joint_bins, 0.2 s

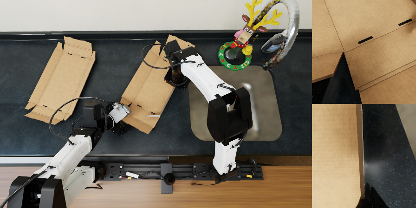R joints 23 123 97 -63 -1 51, 381 -86 49, 1 2 -100, -46 -89 -2, 2. L joints -3 72 18 -1 33 47, 244 143 31, 43 -57 -70, -85 -52 -9, 95. Camera 90 1 780, 26 1 -96, 0 -100 -1

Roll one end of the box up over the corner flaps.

128 128 128 128 128 128 0 122 132 145 108 119 126 255
